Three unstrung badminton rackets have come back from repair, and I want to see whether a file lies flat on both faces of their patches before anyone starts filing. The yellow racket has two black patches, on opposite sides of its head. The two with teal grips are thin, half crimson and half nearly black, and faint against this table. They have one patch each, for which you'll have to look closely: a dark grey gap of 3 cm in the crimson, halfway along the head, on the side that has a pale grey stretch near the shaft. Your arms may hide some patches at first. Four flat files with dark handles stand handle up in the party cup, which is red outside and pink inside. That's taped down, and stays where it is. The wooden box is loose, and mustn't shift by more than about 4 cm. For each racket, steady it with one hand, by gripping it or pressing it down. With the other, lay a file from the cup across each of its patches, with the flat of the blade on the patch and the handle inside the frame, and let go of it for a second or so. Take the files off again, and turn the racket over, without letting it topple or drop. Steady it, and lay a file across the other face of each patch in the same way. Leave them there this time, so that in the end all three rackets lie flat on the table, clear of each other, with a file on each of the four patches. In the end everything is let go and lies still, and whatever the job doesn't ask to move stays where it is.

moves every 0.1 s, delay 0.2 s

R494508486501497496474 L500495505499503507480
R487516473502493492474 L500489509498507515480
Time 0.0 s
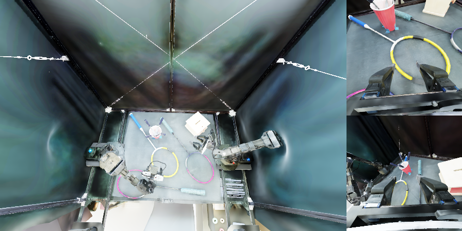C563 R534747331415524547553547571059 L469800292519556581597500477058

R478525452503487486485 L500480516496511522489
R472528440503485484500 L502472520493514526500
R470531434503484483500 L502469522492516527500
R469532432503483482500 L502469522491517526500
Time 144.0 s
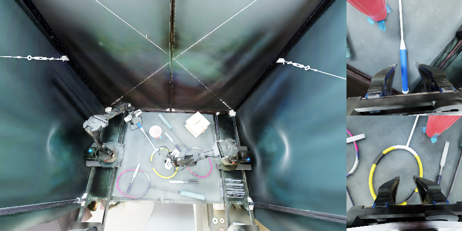C563 R495797301455586523544499590038 L424799384519593470421497439051

R557497448500482499500
R558498448499481499500
R558498449499481499500
R558501450499482499500
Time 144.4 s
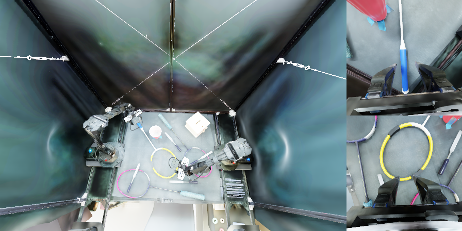C563 R511795285451586514526499596038 L424799384519593470421497439051

R558502451500482499500
R548508460500485499500
R539515470501488499500
R523513486501494499500
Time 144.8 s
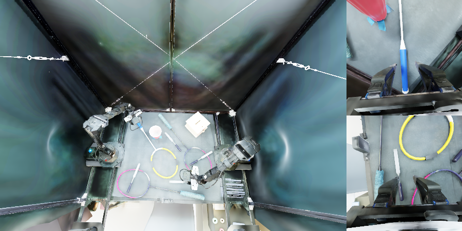C563 R529795266450586502505501600038 L424799384519593470421497439051

R513509496502496499500
R507507502
R506507503
R505506503
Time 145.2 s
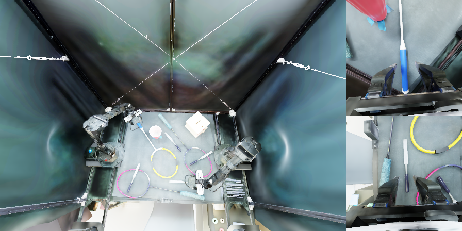C563 R534796262449586499500501600038 L424799384519593470421497439051

R506506502
R505506502
R503504501
R502503500
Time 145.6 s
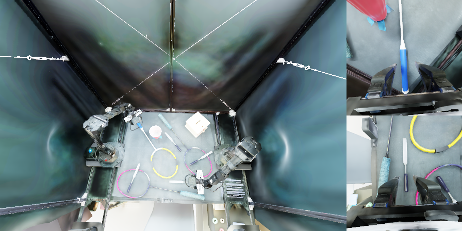C563 R535797263450587500500500600038 L424799384519593470421497439051

R501502500
hold
hold
hold
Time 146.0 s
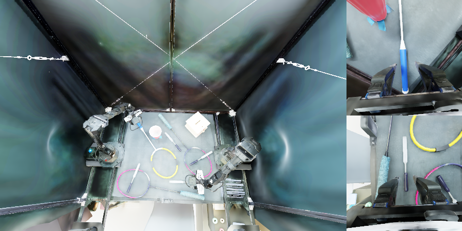C563 R535799263450587500500500600038 L424799384520593470421497439051

hold
R499511500 L504511500
R499521500500501500500 L508522498
R499523500 L507528497
R499519501 L504529494
R499515501 L502525494
R500513501 L502521494
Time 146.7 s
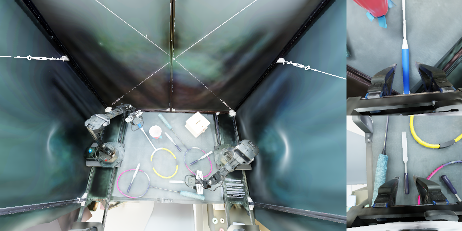C563 R535806263450587500501500600038 L425805385520594472422498438051

R500508501 L502515494
R499503501 L501510494
L501507494
L501506493
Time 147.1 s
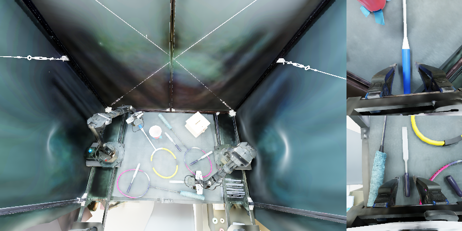C563 R535808263450587500500500600038 L425808385521594472422498438051

L502506493
L501506493
R500500501500500500462 L501505495499502500460
R500500501500500500462 L501503497499501500460
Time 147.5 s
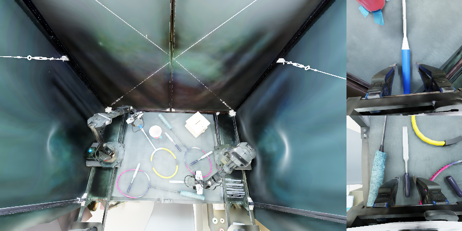C563 R535808263450587500500500600031 L425810384520593471421497439044

R499500501500500500477 L500501499500500500462
R500500501500500500485 L500501499500500501478
R500500501500500500485 L500500499500500500478
R500500501500501500485 L500500499500500500478
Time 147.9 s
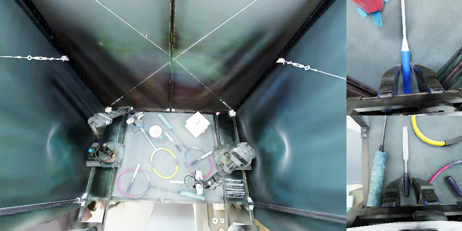C563 R535808263450587500500500600017 L426810384520593470421497439023

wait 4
R498485501
R496470503500499500490
R482457511499497501490
R467451517497495503490
R453453529496493504490
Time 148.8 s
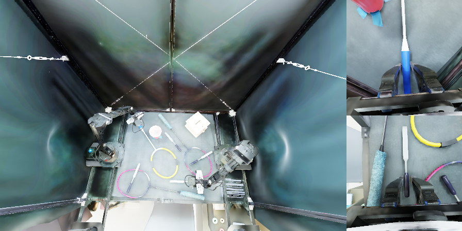C563 R535802265452588500496497600017 L426810384520593470421497439023

R445456534496492504490
R443464535495492505490
R444470534495492505490
R446478530495492505490
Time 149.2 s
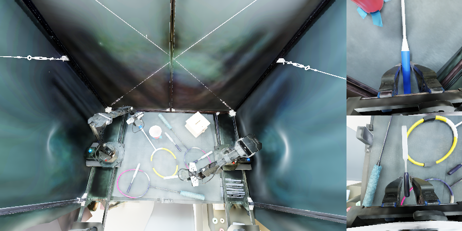C563 R520791277452588494483497599017 L426810384520593470421497439023

R447485529495493505490
R446495531495493504490
R444499534495493504490
R443506536495493504490
